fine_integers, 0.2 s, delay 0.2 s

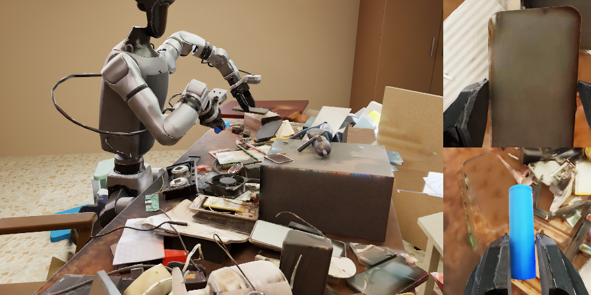R 194 123 87, 21 73 -65, 95 -32 -6, 18. L 243 396 87, 53 -10 -84, -13 -99 4, 69. Camera 480 -1065 443, -22 92 -33, 97 23 0
19391,12269,8721,-20132,-14086,-8722,1771,24345,39573,8700,29378,-1776,8644,6872

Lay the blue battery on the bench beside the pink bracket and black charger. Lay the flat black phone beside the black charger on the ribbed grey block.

18843,17955,7293,-19693,-15610,-8138,0,25867,42250,9684,29858,-193,9209,2759
